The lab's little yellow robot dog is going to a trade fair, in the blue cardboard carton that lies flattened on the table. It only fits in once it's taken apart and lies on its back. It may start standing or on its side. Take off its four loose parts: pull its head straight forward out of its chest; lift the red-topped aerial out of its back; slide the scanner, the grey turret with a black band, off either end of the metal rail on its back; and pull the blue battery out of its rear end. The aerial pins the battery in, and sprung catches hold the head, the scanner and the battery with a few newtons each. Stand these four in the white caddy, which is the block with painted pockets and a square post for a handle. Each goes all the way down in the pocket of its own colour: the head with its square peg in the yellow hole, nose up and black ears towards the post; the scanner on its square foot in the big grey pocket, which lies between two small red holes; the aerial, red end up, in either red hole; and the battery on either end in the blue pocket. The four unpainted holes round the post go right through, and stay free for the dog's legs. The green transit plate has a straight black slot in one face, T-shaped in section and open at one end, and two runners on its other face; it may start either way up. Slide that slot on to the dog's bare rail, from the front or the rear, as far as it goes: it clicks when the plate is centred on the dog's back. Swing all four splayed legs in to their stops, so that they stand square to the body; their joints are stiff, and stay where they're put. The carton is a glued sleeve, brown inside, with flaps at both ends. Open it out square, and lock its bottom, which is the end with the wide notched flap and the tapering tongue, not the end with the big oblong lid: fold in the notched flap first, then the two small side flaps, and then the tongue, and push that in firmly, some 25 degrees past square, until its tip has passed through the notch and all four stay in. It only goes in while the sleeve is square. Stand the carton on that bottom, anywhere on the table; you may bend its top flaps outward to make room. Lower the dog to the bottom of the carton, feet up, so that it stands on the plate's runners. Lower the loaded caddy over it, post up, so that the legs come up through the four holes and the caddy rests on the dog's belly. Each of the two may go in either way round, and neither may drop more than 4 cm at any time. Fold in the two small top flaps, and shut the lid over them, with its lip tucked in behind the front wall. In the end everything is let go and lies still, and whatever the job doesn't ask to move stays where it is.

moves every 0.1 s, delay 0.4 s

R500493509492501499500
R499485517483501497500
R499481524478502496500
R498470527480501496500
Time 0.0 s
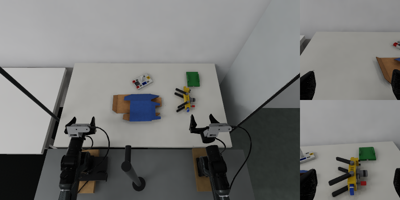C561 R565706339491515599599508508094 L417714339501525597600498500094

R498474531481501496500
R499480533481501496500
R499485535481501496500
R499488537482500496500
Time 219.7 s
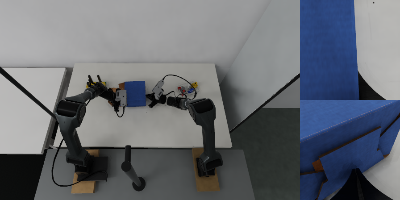C561 R497749392425548545552502585000 L464746375554584503501503400002

R527479494503497502500 L494500506500496501498
R524482493502496502500 L496500505500497500498
R523484494501496501500 L496500505500497500498
R520486494501497501500 L496500505
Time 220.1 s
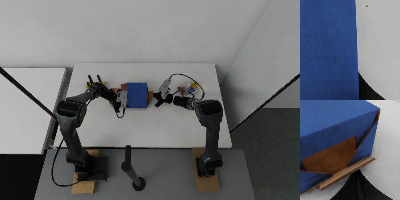C561 R507743391426547547553500585000 L466746373554584501498503400002

R515489495 L497500504
R512491493500497501500 L498500504
R511493492500496501500 L499500503
R510494491499496501500 L499500503
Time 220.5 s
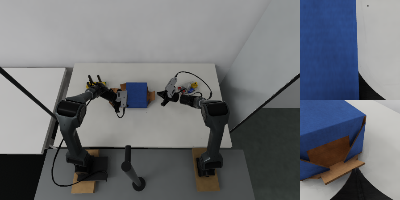C561 R514738391423545546551498586000 L465746373554584502500502400002

R509493492499496501500 L499500503
R509492492499496501500 L499500503
R509492493500496501500 L499500503
R508494495 L500500502
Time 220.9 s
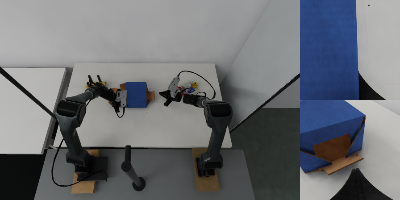C561 R517736389422545543547497588000 L465746374554584502501501400002

R506495498 L500500502
R505496499
R505496500
R505496500
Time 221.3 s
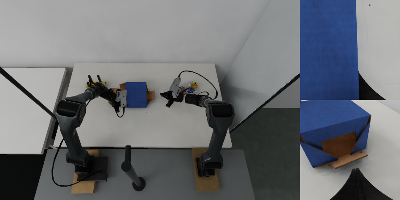C561 R518735386420545539543498590000 L465746374554584502501501400002

R504497500
R503498500
R502499500
hold
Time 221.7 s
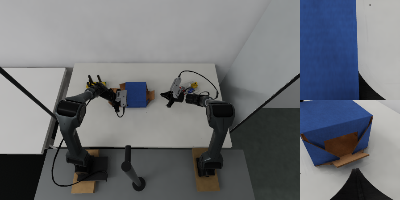C561 R519734386419544539542497591000 L465746374554584502501502400002

hold
hold
hold
R494513505499498501500 L500500501
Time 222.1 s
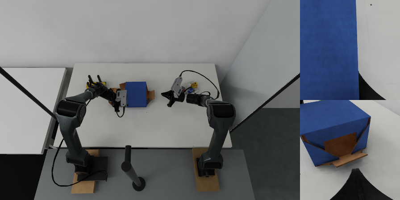C561 R520733386419544539543498590000 L465746374554584503502502400002

R488526510499495501500 L500500502499500500498
R487527511499495501500 L500500502
R484529510500494501500 L500500500497500500498
R483528511501494502500 L500500497495500500498
R483524509502493502500 L500500496495500500498
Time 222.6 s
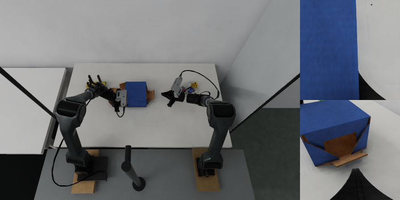C561 R519735387418543538542499591000 L465746375554584503502502400002

R484521507502494502500 L500500495496500500498
R489512504502496502500 L500500495497500500498
R493505501501497501500 L500500494497500499498
R487494499502498501500 L500500495497500499498
